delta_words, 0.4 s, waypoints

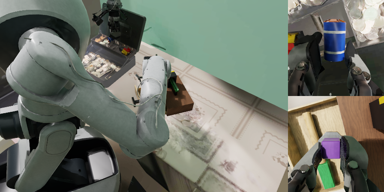R 49 757 741, 2 87 49, 100 -3 2, 26. L -178 706 1104, -11 95 -29, -49 21 85, 29. Camera 844, 0 74 67, 100 0 0

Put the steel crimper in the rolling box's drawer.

R down 18 away 2 tipaway 0 close 18 L right 2 down 19 near 3 tipaway 0 close 17
